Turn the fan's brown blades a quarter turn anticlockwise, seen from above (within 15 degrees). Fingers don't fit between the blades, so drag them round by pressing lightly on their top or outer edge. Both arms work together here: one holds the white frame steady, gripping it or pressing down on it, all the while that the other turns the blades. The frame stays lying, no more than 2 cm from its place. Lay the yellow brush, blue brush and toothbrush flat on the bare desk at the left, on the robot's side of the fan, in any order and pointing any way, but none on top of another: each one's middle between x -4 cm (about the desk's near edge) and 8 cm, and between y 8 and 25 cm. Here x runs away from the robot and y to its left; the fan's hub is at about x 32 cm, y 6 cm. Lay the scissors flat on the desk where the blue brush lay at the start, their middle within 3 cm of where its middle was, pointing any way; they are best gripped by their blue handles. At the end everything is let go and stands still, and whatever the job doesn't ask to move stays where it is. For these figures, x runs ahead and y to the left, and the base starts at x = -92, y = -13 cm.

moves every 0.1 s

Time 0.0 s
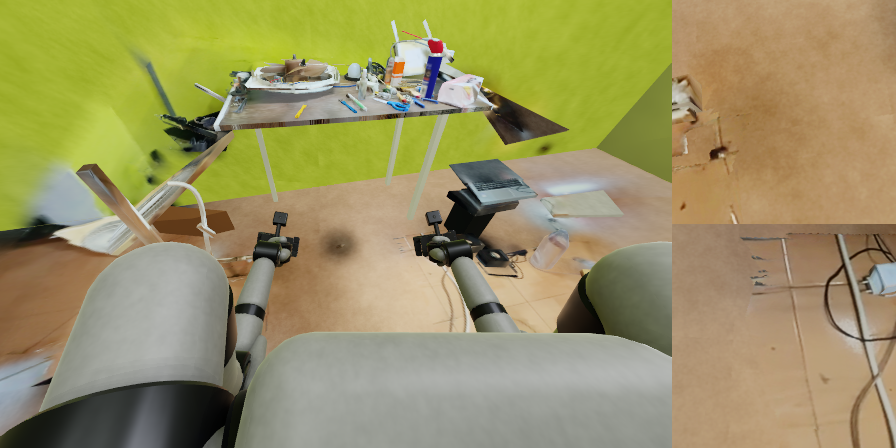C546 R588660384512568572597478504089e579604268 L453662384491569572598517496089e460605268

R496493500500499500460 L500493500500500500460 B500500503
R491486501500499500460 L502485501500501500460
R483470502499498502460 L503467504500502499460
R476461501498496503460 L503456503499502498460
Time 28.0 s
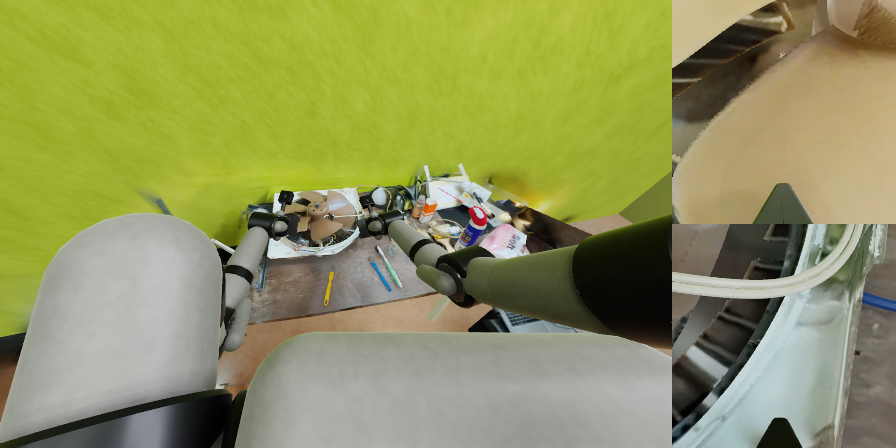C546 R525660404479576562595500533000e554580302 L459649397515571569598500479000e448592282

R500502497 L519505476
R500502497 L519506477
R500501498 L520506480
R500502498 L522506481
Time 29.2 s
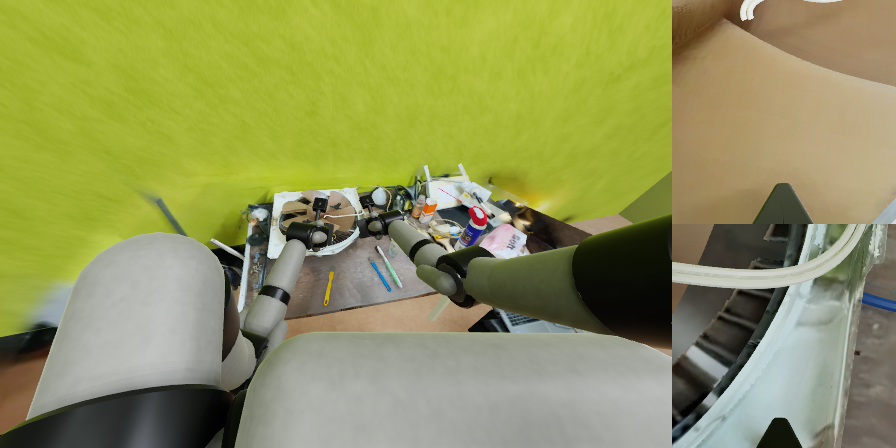C546 R525660404479576562595500533000e554580302 L489648389516570569598499479000e462601276

R499502498 L514509497
R500502498 L511509498e519503500
R500502497 L511508501e521502501
R501502497 L514509500
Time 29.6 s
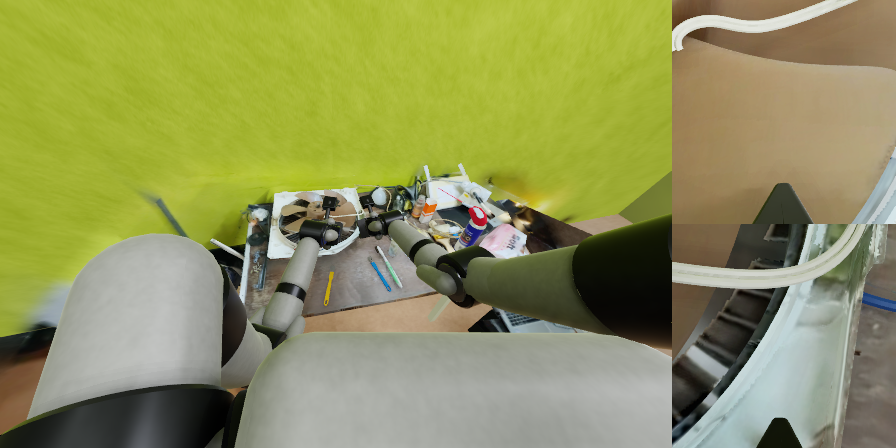C546 R525660404479576562594500533000e554580302 L495648391516570569598499479000e469601278

R500501498 L508508498
R500501499 L504508498
R500501499 L504508499
R499501498 L504508499e513500500
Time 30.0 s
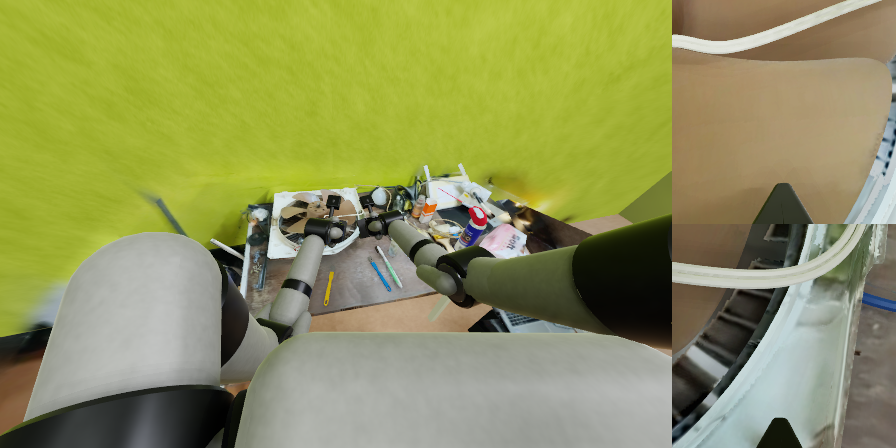C546 R525660404479576562594500533000e554580302 L498649392516570569598499478000e472600279

R500502498 L504508499e514501499
L503509496
R500501498 L504508497
R500502498 L504508498
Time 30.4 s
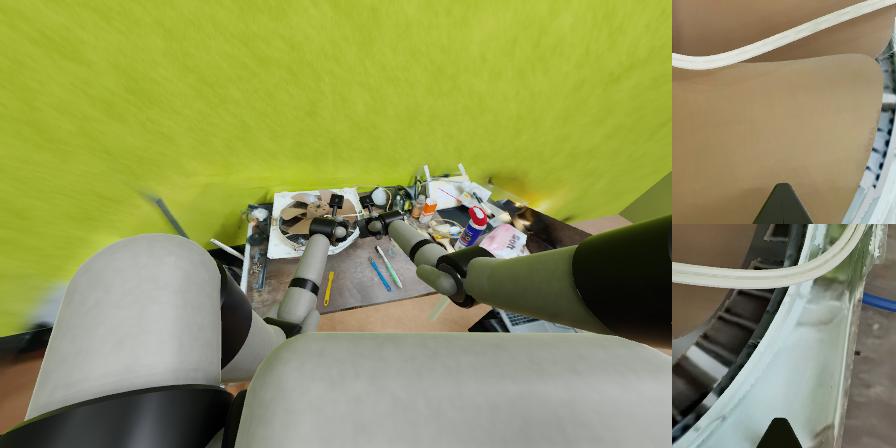C546 R525660404479576562594500533000e554580302 L500649394516570569598499479000e475600280

L501509497
L499509495
R501502498 L498509494
R501502498 L498509494
R501502498 L498509494
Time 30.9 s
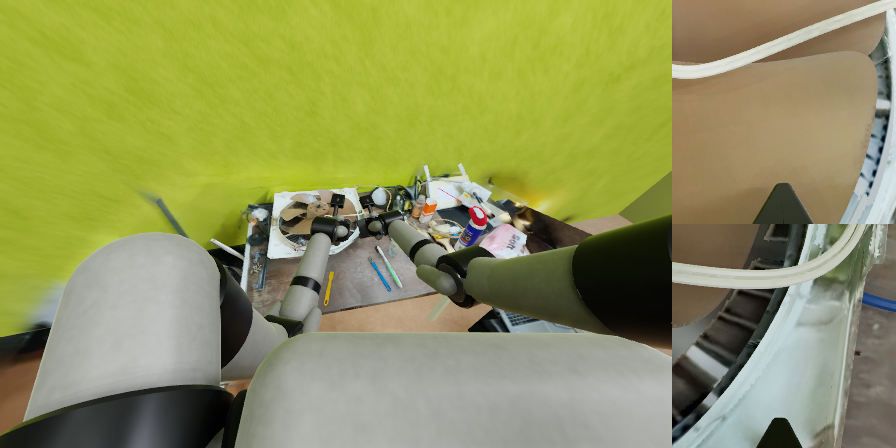C546 R525660404479576562594500533000e554580302 L501649394516570569598499479000e476600281

R500502498 L498508495
R500502498 L498508495
R500502498 L499507495
R500502498 L499492495499500500500
R501502498 L499477495
R501502498 L499479498
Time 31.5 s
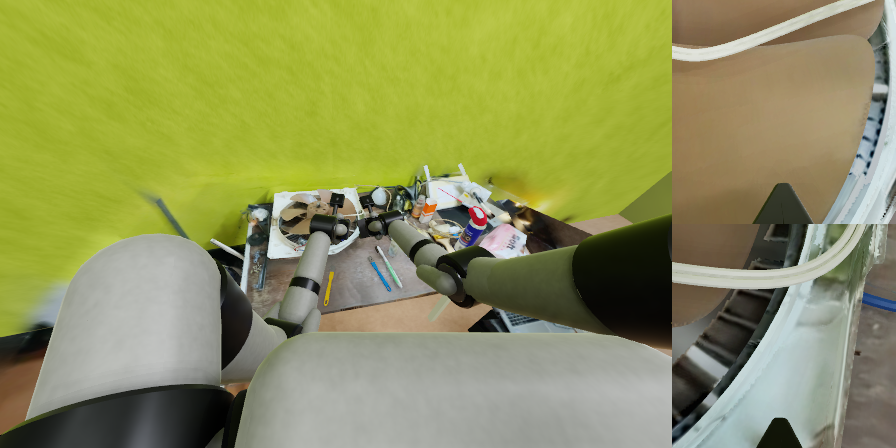C546 R525660404478576562594500533000e554580302 L500647392515573567598499479000e475600280

R500492495 L498485488500499500535
R500482492 L495491472496499501535
R504479496 L495496471495499501526
R507473497 L494505471495499501507e504509478
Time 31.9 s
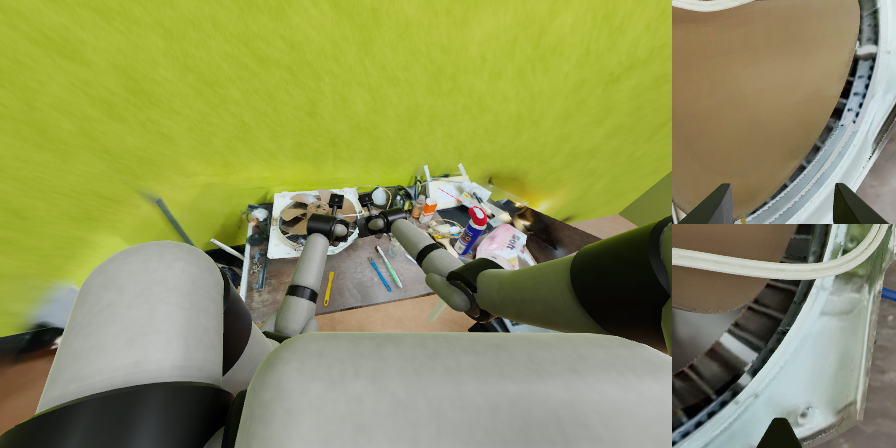C546 R524655400477576560594501533000e559585298 L499643383514576564598500480034e474603274

R505467492 L494509468495499501500e505510475
R501463491 L495512466494499501500
R504468486e511515481 L497511467494500501500
R507474481500501498500e508518478 L492510467494499502500
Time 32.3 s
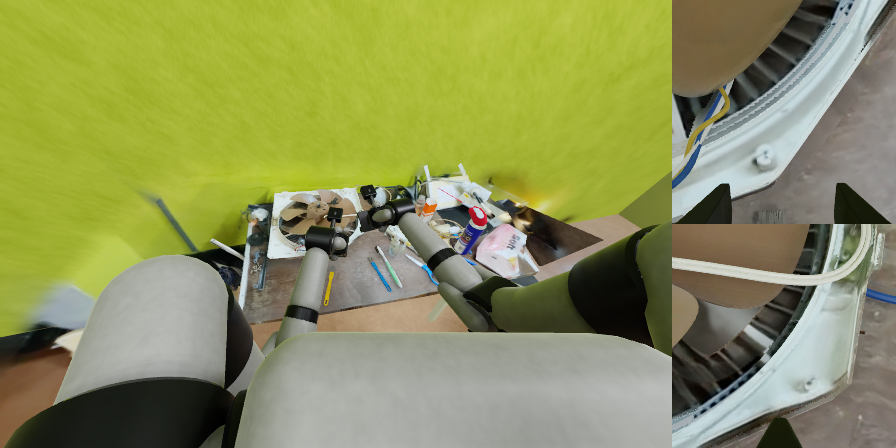C546 R523643395477576560594502534000e566590292 L498648370513581557598498480034e475607265

R507480478 L491511467494499502500
R511494476497501498535 L493512466494500501500
R513504474496501498535 L493511466494499502500e502505475
R515512472495501497527e499516477 L494511467495499502500e504504476
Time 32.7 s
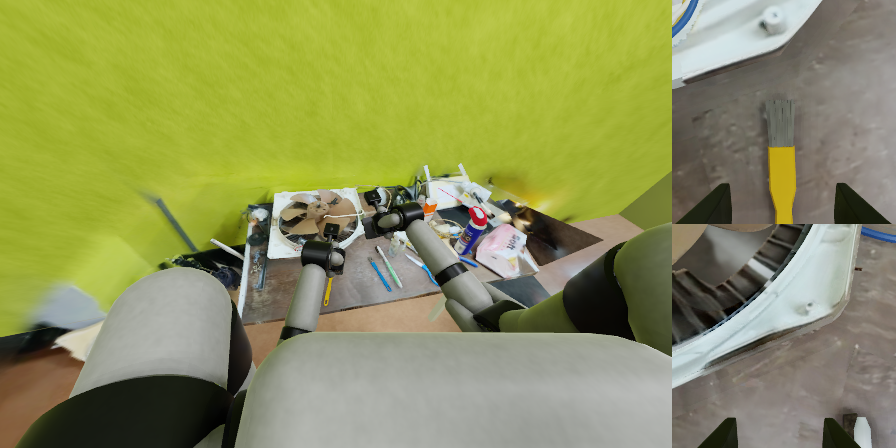C546 R528643384480580556594501533031e569595284 L495654357510586550598500482034e474609256

R514513471495501497507e496517474 L496510468495499501500
R512513471495501499500 L495509469495500501500
R509510474496500499500 L493509471495500502500
R512511474496500498500 L494506479496500501500
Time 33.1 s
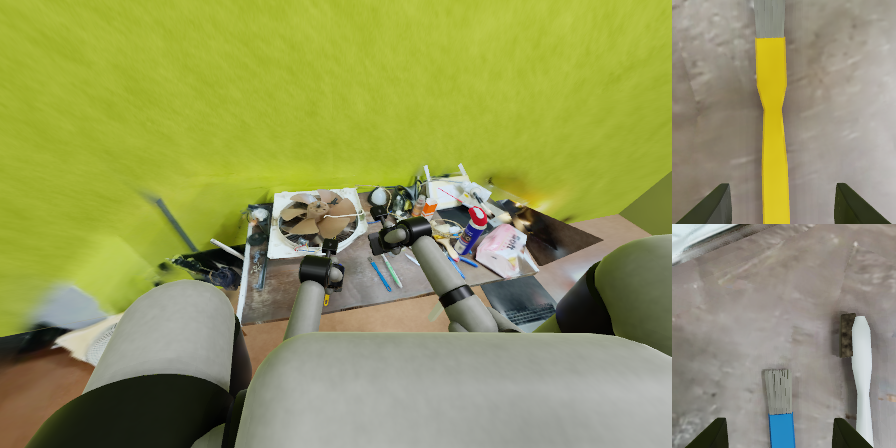C546 R532649374482584551595501532034e569601275 L494659346509590544598499482034e474610249

R512512471496501498500e500510476 L496502486498499501500
R512511472496501498500e497510476 L497500491
R511510476496501498500 L497499495
R508505483497500498500 L497497499
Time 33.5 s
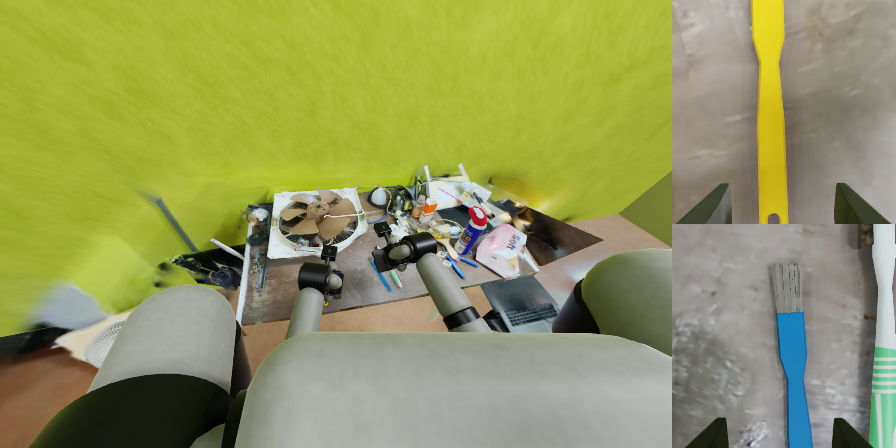C546 R535656360483588544595502532034e569605266 L493661341509591541598498482034e474610245

R509502488 L497495502
R509501491499501498500 L497495502
R507501492e497503491 L498496502
R506498496e496502493 L498496502
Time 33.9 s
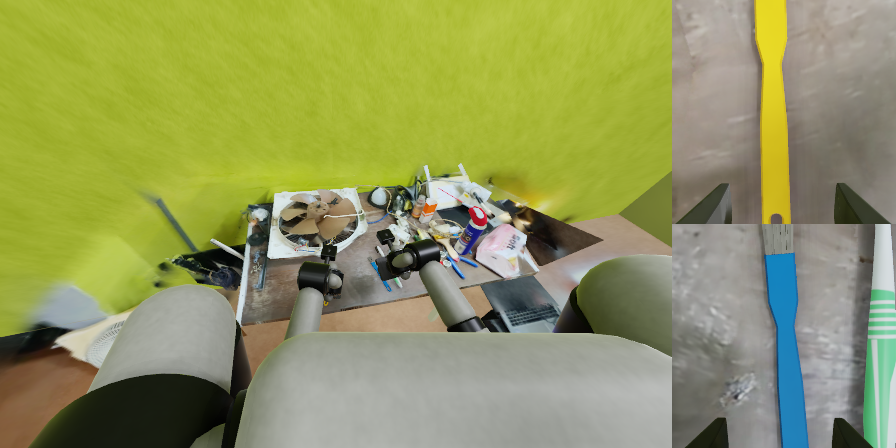C546 R538659355485590541595501532034e570606262 L493660341509591541598499483034e474610245

R504497497500500500500 L498497501
R503496498 L499497501
R504496499500500499500 L499498501
R504498497
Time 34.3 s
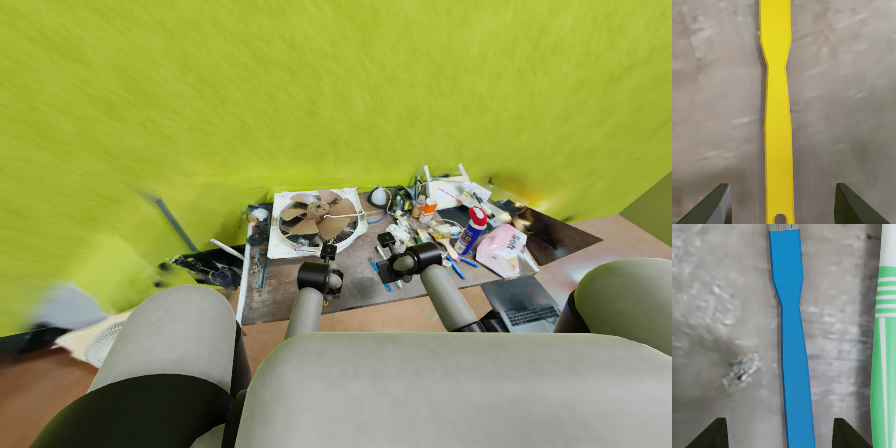C546 R538660353485590540595502532034e570606260 L492660341508591542598499483034e474610245

R504498498 Le505499501
R503496500 Le505499500
R503493504e496500499 L503499499
R502492506e496500501 L504499499
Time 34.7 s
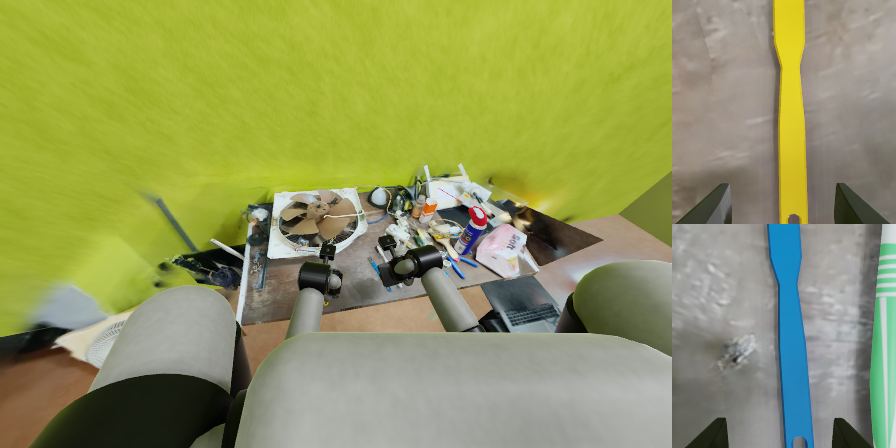C546 R540661351485591539595501532034e570607258 L491660341507590542598501483034e475610245

R502493504 L503499500
R501493504
R501493504
R501495503
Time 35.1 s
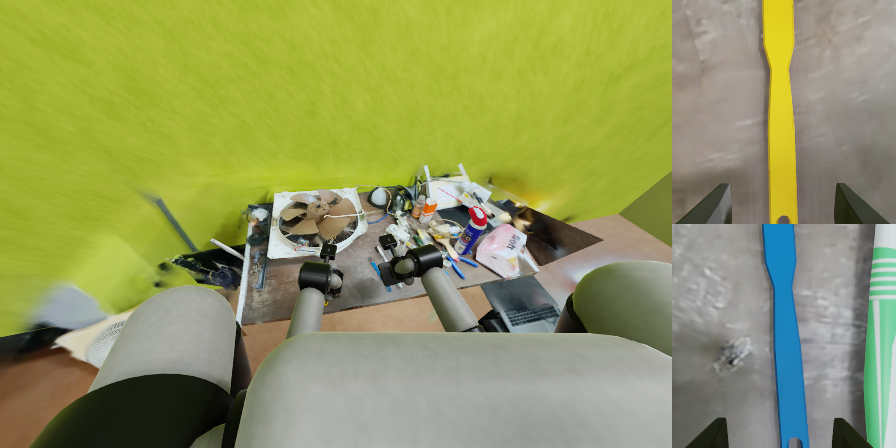C546 R540661352486591540595501532034e570607258 L492660341508590542598500483034e475610245

R501496503
R501497502
R501498501
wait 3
L500502501
L500505502
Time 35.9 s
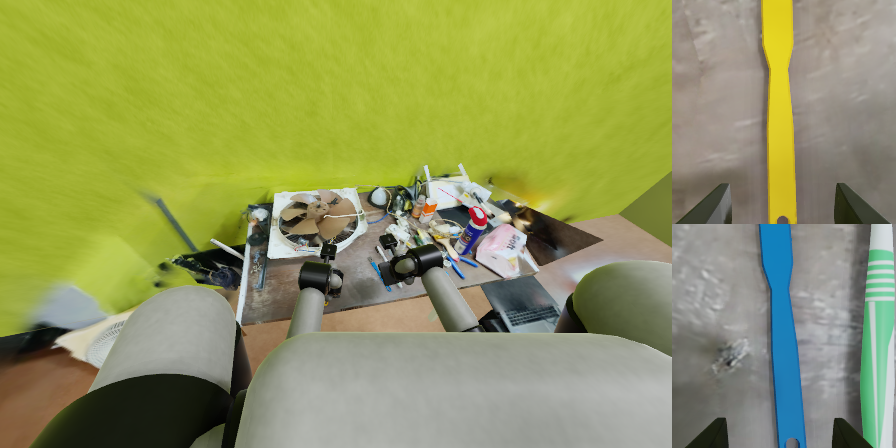C546 R540660352486591540595501532034e570607258 L492660341508590542598499482034e475610245

L500505503
L499505504
L499505505500500500500
L498504505
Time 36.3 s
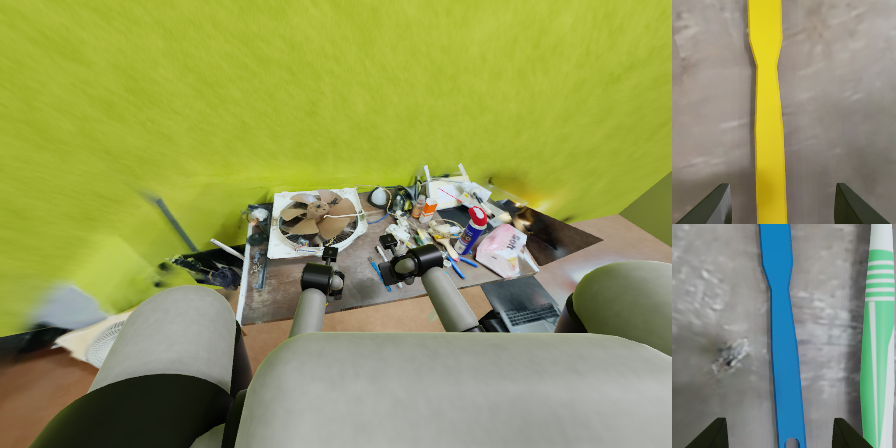C546 R540660352486591540595501532034e570607258 L493663341509591541598499482034e476610246

L497504506
L498505506
L498505505
L498504506500501501500
